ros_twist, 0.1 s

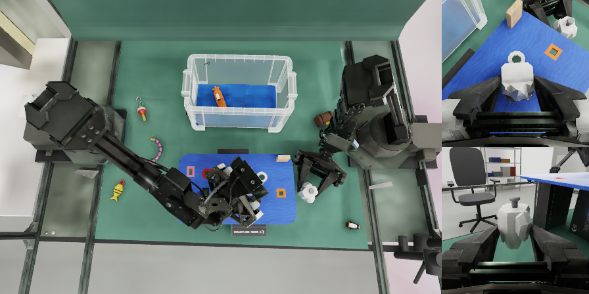R -184 -210 80, -88 47 10, 47 88 0, 41. L -182 -40 179, 44 -56 -70, -78 -63 1, 42. Camera -302 24 873, 30 2 -95, 2 -100 -1

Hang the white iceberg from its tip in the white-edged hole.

right_twist: {linear: {x: 0.020, y: 0.081, z: 0.001}, angular: {x: -0.03, y: -0.05, z: -0.16}}
right_gripper: {position: 0.000}
left_twist: {linear: {x: 0.000, y: 0.000, z: 0.000}, angular: {x: 0.00, y: 0.00, z: 0.00}}
left_gripper: {position: 0.000}
